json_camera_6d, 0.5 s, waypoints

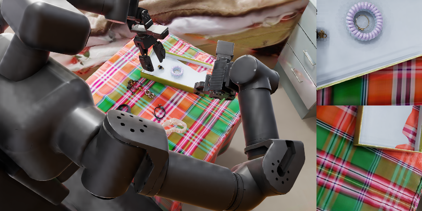R 194 -38 1009, 8 16 98, 97 19 -11, 63. L -7 -173 1204, 32 67 67, -60 69 -41, 51. Camera 990, 0 -51 -86
{"right": {"position": [0.194, -0.038, 1.009], "rotation": [0.206, -0.969, 0.137, 0.975, 0.191, -0.114], "gripper": 0.063}, "left": {"position": [-0.007, -0.173, 1.204], "rotation": [0.737, 0.268, -0.621, -0.596, 0.690, -0.410], "gripper": 0.051}}

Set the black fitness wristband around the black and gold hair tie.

{"right": {"position": [0.194, -0.038, 1.009], "rotation": [0.206, -0.969, 0.136, 0.975, 0.191, -0.115], "gripper": 0.063}, "left": {"position": [-0.110, -0.027, 1.112], "rotation": [0.828, 0.263, -0.496, -0.503, 0.741, -0.446], "gripper": 0.071}}
